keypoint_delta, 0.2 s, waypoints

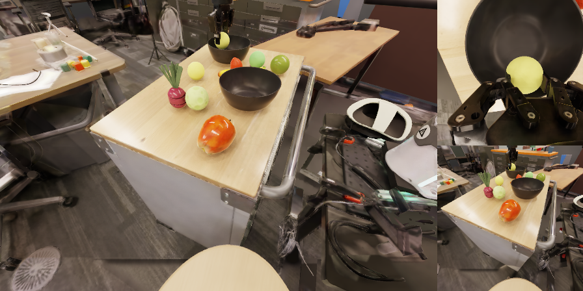R 9 242 783, 0 100 0, -56 0 -83, 48. Camera 310, -1 75 67, 100 1 0

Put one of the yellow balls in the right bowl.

R498522500478500467522500533
